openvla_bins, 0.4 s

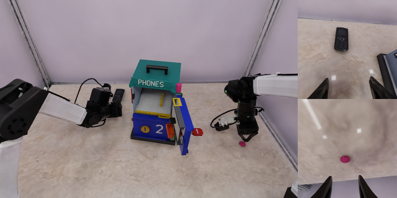R 383 141 764, 25 76 60, 16 -64 75, 45. L -164 38 884, 17 -12 98, 98 -8 -18, 70. Camera 664, 0 -76 -65

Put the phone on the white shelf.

128 128 128 128 128 128 124 131 110 155 138 119 142 193
